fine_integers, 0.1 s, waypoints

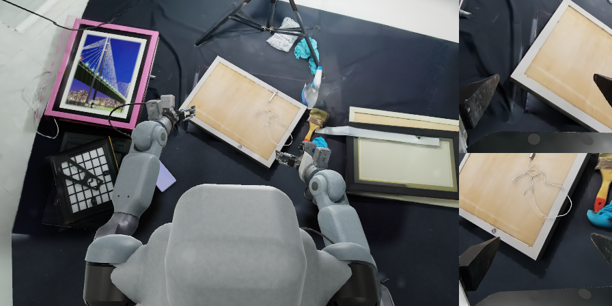R 424 -203 163, 57 24 -78, 0 -95 -30, 101. L 583 189 163, 66 -21 -72, -1 -96 27, 101. Camera 8 14 1490, 29 0 -96, 4 -100 1
42390,-20309,16252,-27186,1357,-8506,10140,58317,18948,16335,26973,1207,10118,10140

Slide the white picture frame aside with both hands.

42421,-15939,11585,-27055,2751,-6677,10140,63651,18568,11542,26873,2262,8546,10140
